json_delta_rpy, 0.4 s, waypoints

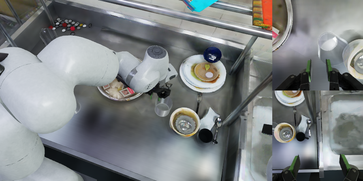R 346 -356 403, 48 -1 -88, 0 -100 1, 88. L 508 65 137, 9 -5 -99, 0 -100 5, 34. Camera 1 -10 974, 51 18 -84, 33 -94 0

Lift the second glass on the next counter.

{"left": {"position": {"x": 11.3, "y": -2.7, "z": -62.6}, "rotation": {"roll": 0.2, "pitch": -0.5, "yaw": 0.1}}}
